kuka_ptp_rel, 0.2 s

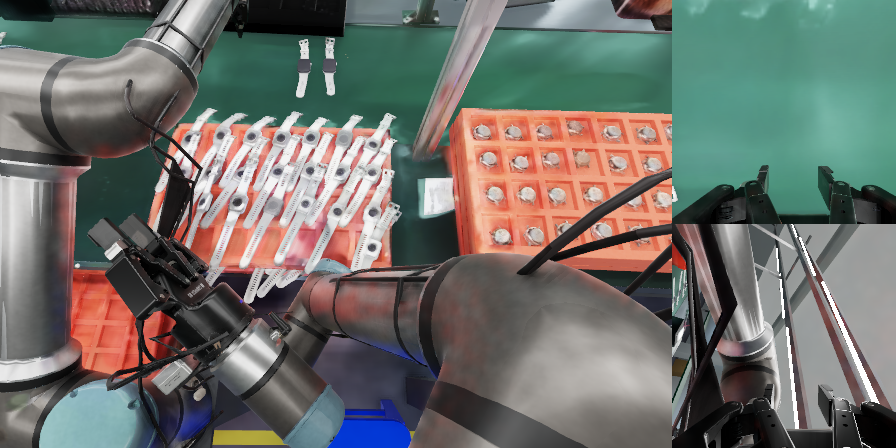R joints 151 -62 126 -267 -103 67, 210 229 372, 62 68 39, -48 -6 87, 48. L joints 80 -31 36 -98 -89 -6, 880 286 81, 6 2 -100, 8 100 2, 52. Camera 75 -5 710, 39 1 -92, 1 -100 -1

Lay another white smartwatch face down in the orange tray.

R: GRIP(48.5)
L: PTP_REL {A1 3.85, A2 2.45, A3 -4.47, A4 2.96, A5 -0.22, A6 5.23}
L: GRIP(51.7)
